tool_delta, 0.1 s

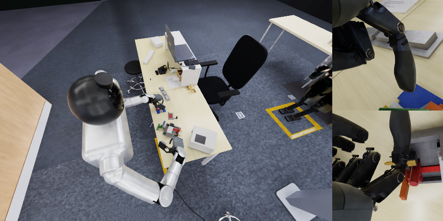R 34 1010 334, -34 94 2, 6 0 100, 38, tips 22 90 51, 6 152 133, -22 87 78, -43 102 82, -63 120 75. L -56 1021 749, 6 100 -6, -75 0 -66, 37, tips 20 -59 61, 15 -141 138, -18 -101 59, -38 -117 63, -56 -130 67. Camera 1081, 0 83 56, 100 0 0

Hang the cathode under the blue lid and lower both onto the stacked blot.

R500500500500500500501t500500500i500500500l500500500 L499500504501499499507t500500500i500500500
